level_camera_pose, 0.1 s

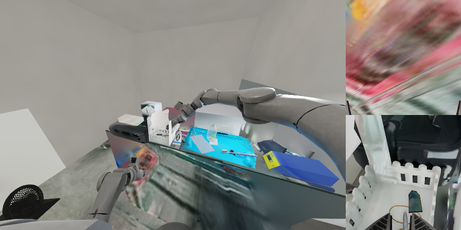R -34 396 645, -71 70 4, 12 7 99, 20. L -236 694 501, -1 76 65, 100 0 0, 119. Base. Camera 490, 0 41 91, 100 0 0
R492599411429570504512507599020 L441673375499576565600500500119 B500500500

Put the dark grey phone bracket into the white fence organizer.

R491599411429570504512507599022
